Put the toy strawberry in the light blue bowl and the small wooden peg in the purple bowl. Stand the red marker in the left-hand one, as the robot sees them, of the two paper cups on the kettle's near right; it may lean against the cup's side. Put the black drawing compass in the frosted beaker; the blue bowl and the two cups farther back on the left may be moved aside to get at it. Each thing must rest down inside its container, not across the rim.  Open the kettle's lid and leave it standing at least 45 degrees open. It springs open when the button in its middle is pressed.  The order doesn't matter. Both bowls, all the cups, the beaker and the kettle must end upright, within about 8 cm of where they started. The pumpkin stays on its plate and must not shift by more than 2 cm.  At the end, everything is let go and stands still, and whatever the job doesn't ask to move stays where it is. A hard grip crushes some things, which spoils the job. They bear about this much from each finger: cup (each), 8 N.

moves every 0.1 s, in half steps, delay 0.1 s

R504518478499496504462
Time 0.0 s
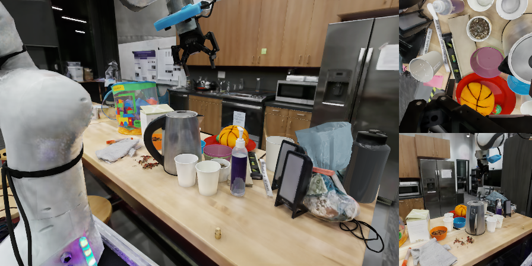C518 R502509427527596497410527536089e418435328

R506538458498492506462
R511568424497486510464
R512590399498482514473
R512604377500478515482
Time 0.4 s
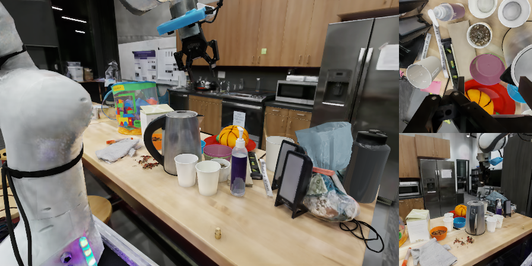C518 R504517420523597495408524531059e418436326

R507612363502474515491
R505616358504472516500
R501616355504472516500
R503616357504470516500
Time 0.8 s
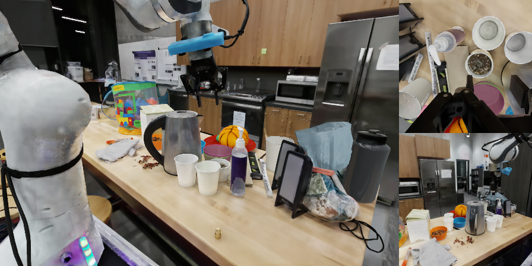C518 R507535400513599496403514521050e418437321

R502614359501468517500
R503616364502468515500
R504616366501470513500
R505620371501474511500
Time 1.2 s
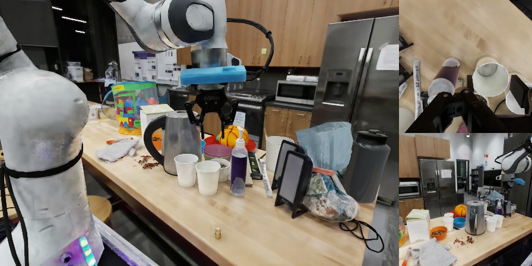C518 R509552378504600497400504507050e419438317

R507624371501476511500
R509626378499478510500
R511628380499480510500
R509626407498484506500
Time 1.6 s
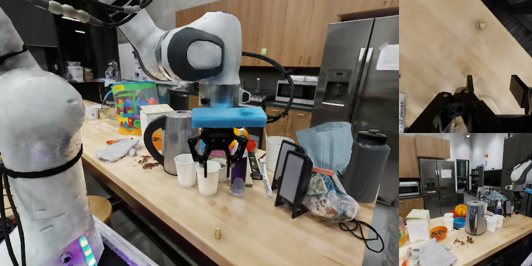C518 R509571360498600498400498498050e425437320

R507626429497488503500
R504616457496492501500
R502606480496494501500
R503584490496496501500
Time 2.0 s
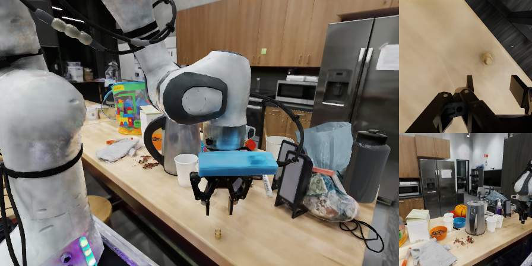C518 R510587352497600499400497494050e439435332

R505566491496496501500
R507544490496496499500
R510524488
R513510491
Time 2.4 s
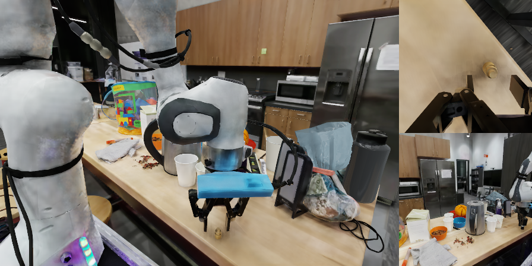C518 R509596351496600496400495494050e448437344

R512500495
R511496499
R508494502
R508496502
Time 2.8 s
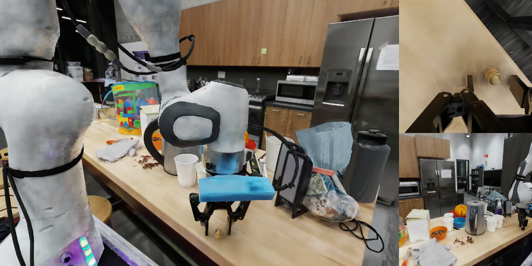C518 R510597350496600496400496493050e450437347

R506496502
R503496503
hold
hold
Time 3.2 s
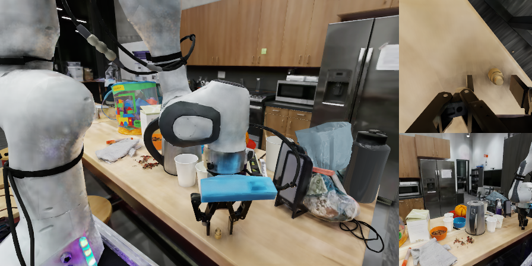C518 R510596350497600496400496493050e450437347

hold
R497498497
R494498490
R494498486
R493498488500500500460
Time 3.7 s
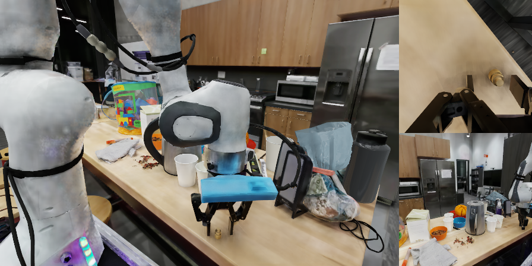C518 R510596349497600496400496493050e450437347

R491500493500498500460
R490500497500498500460
R490500499502500501462
R490500499502500501471
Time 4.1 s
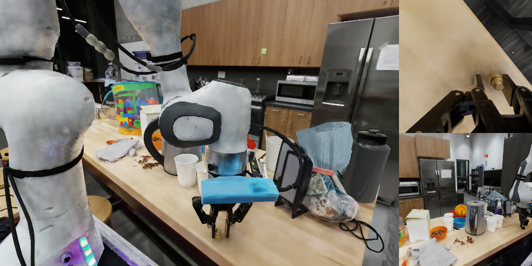C518 R510596349497600496400496493017e450437346

R490500499502500501480
R492500500502500501486
R492500498502500501486
R494500498500500500486
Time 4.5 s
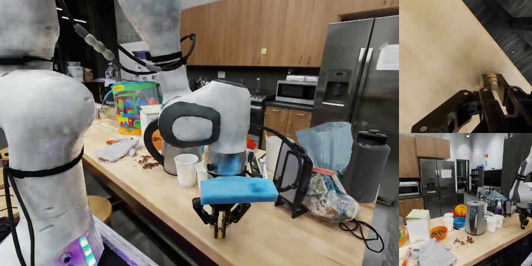C518 R510596349497600496400496493015e450437346

R496500499
hold
hold
hold
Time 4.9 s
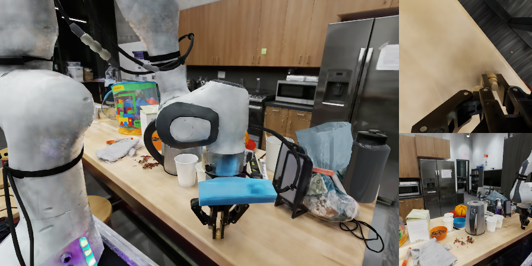C518 R509596348496600497400496492015e449437345

hold
hold
R501470502
R502440501
R496402522e389488355
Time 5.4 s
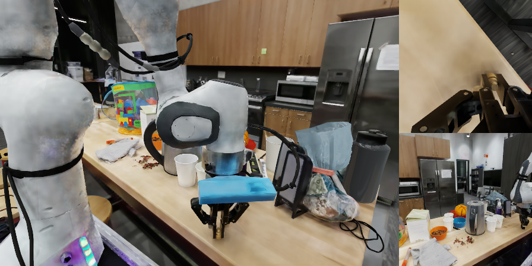C518 R509595348497600494400497491015e446436340

R492368542506504502490
R487350582508504502490
R482344609506504502490
R475352626
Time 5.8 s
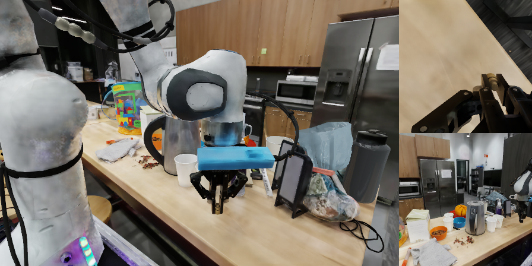C518 R509577358497600496400497492014e432436324

R471362633
R470374643500502506490
R474384651500502508490
R486400660497502510490
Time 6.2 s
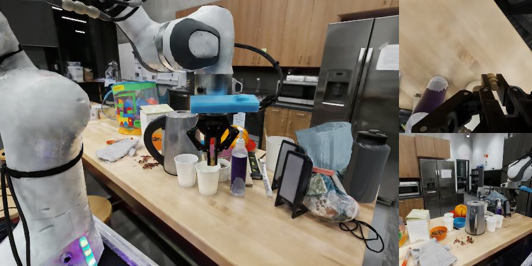C518 R506557378500600497400500493014e423438316

R497414667495502511490
R518440673491502516490
R537464679486502519490
R549488686481502522490
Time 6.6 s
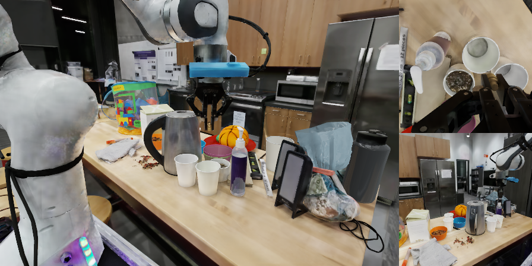C518 R508542404497600500400497495014e430436327

R556504694479502521490
R552528699480500519490
R547548702481500517490
R535596678484498514490
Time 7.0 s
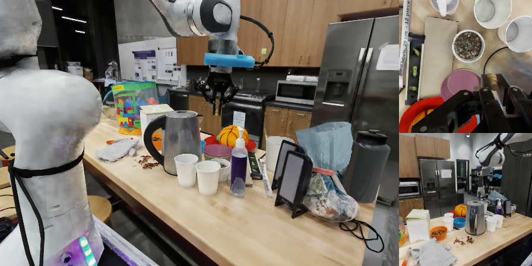C518 R516541429492600495400492498014e441437351

R525638655484496512490
R512674613486496513490
R507694585491494510490
R502690559493494509490
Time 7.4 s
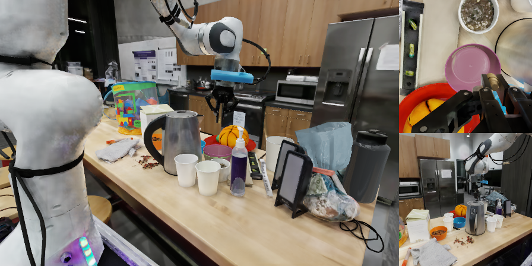C518 R519562443489599490401489500014e449445373

R499678541496492507490
R494650529498492506490
R493630525500492506490
R490602522502494507490
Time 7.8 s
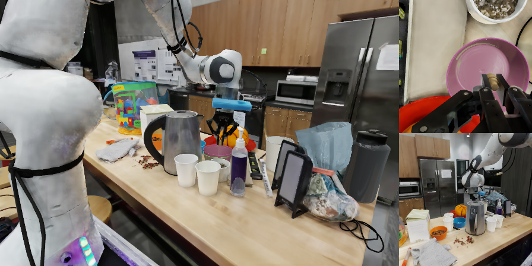C518 R520582445489599489401489499014e453452384

R488584521502494507490
R486560519500494506490
R486544519500494506490
R484534518500494506490
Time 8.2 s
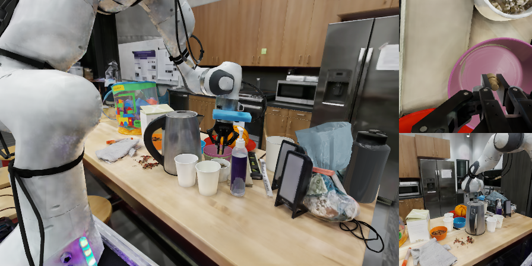C518 R521587445489599489401489499014e455455387

R484530518502494507490
R482530518502494507490
R483532516500494506490
R486530513500494506490
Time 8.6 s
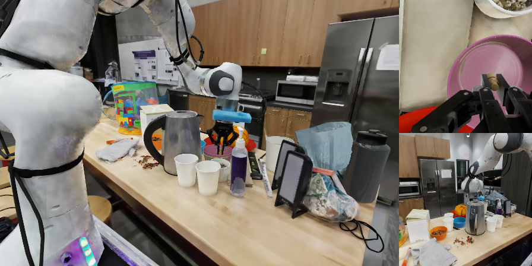C518 R520588447488599489401487498014e455456388

R491522510
R496512505
hold
R500494500
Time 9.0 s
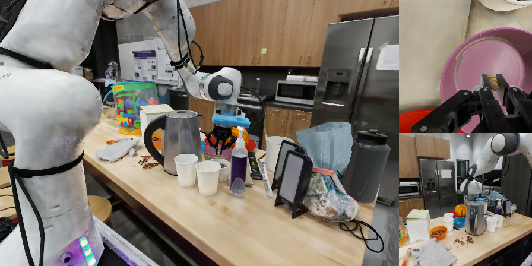C518 R519592448486598489401486496014e456458390

R499492498
R497494497
R497494495
R497494495
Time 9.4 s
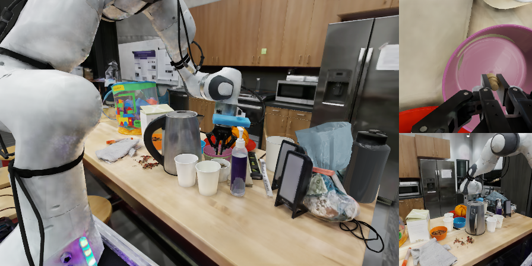C518 R519592448486598489401486496014e456458390

R497494495
R497494495
R497494495
R497494495
R497496497
R497496497
hold
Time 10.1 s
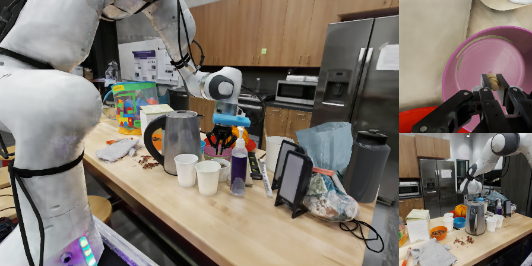C518 R519591448486598489401486496014e456458390

hold
R499502498
R499502498
R499502498498500499514
R499500498499500498512
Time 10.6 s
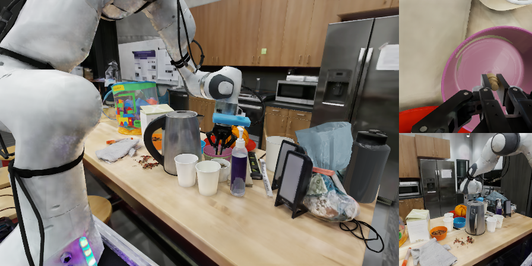C518 R519591448486598489401485496018e456458390

R499498498499500498512
hold
hold
hold
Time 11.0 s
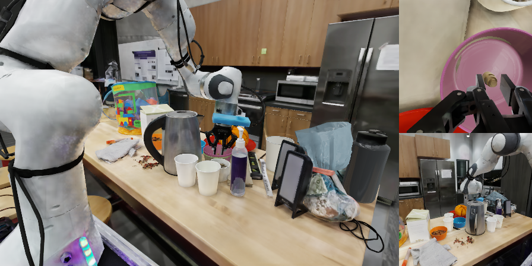C518 R519591448486598489401485496026e456457389

hold
hold
hold
hold
R504502499
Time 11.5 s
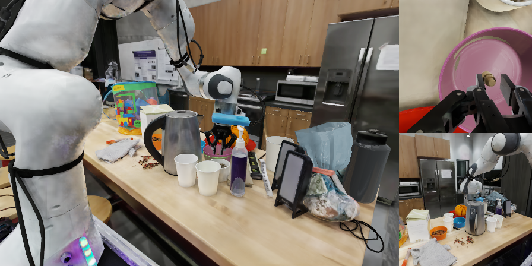C518 R518590448486598489401486496026e455457389

hold
hold
hold
hold
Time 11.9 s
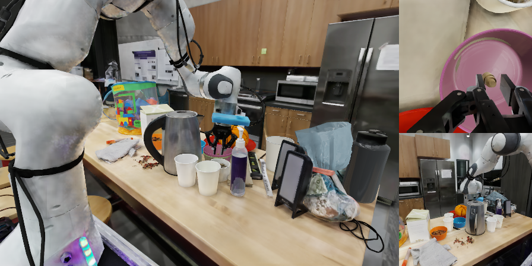C518 R519590448487598488401486496026e455457389

hold
hold
R500472506
R499444510
R500404531502496499500
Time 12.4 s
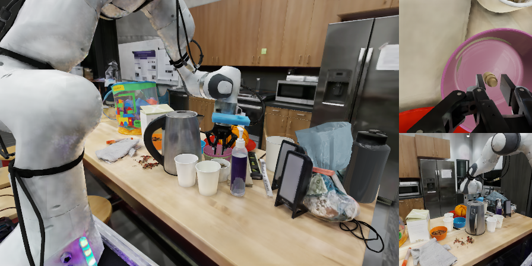C518 R519588449488599489401488496026e454455388

R497376549501492498500
R500372589503482490540
R503380623502474484540
R507414652501468482540
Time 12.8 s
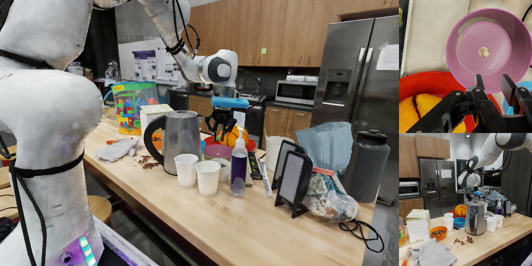C518 R520569461496600492401495486042e451454387

R509444669497464481535
R516490679494462484526
R527528686494462486518
R536578676491462489510
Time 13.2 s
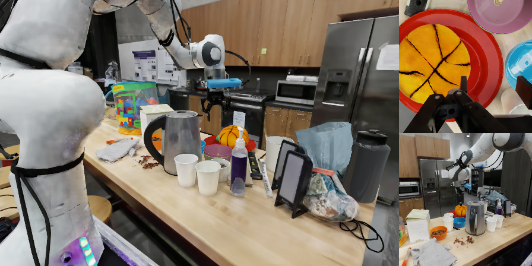C518 R519561483507600494404505471072e450459393

R543612664490462493500
R543638620490468497500
R543648585492476500500
R538638544493484502500
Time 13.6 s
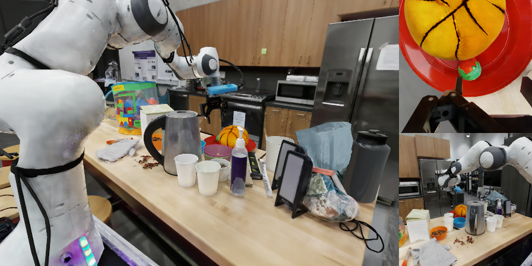C518 R522576502513599492409509458073e454477406

R531620521495488505500
R523592513498490506500
R517570513501492504500
R509548513503492505500
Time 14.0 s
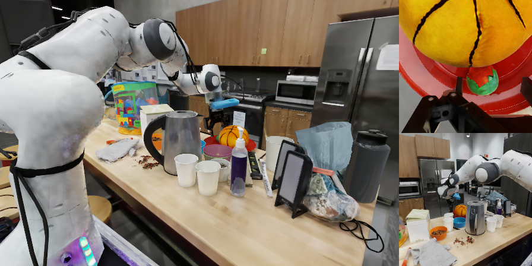C518 R526590502514598490410508457073e457489411

R505534512500492506500
R501526511500492506500
R502522509500494506500
R500524506500494506500
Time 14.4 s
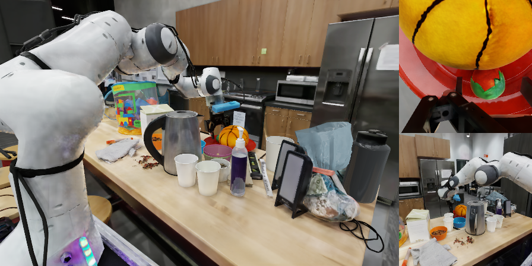C518 R527591503515598491411509456073e458491411

R499524504500494506500
R499524504500494506500
R501520504500494506500
R501514504501496504500
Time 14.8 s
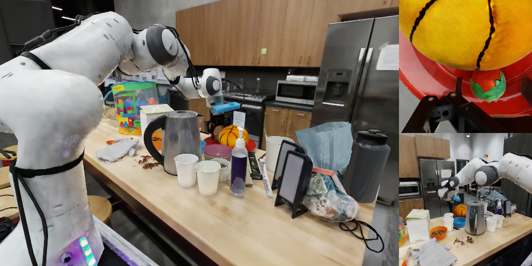C518 R527593503513599491411508454073e459493411

R499506504
R497500503
R493496502
R494496500
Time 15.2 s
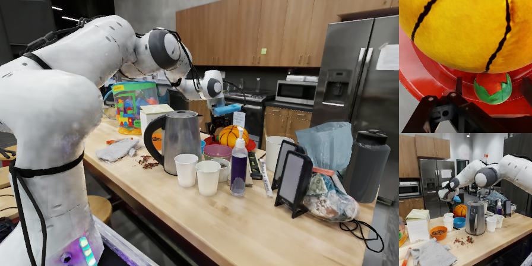C518 R527595504513599492412507453073e460494411

R495498496
R497498495
R497500495
R499498496
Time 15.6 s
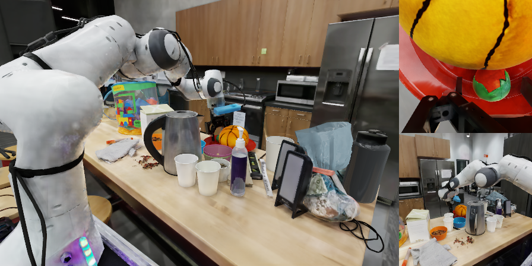C518 R527594504512599492412507454073e460494411

R499498498
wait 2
R499498498500500500460
R499498498500500500460
R499500498498500499460
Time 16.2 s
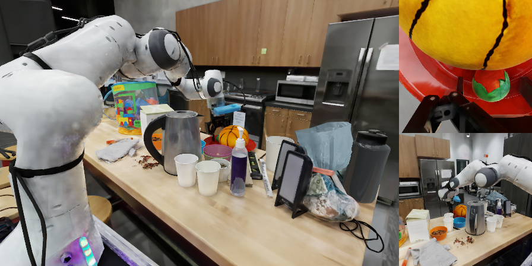C518 R527594504512599491412507454056e460494411

R499500498498500499460
R501500498500500500460
R500498500500500500460
R501500498500500500462
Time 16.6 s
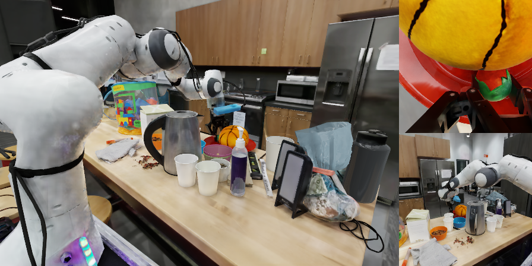C518 R527594504512599491412506454038e460494412

R501500498500500500462
R488478505500500500462
R474456511
R459422507499500502490
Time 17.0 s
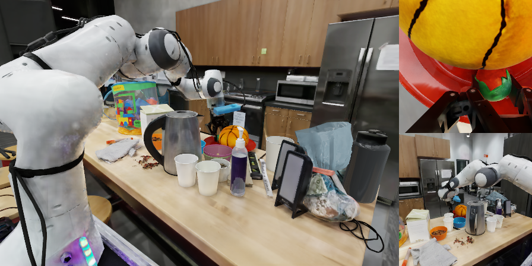C518 R525592505512599491412506453038e459492411

R448394502499500504490
R444374463497500512490
R444368426495502517490
R432390385494500523490
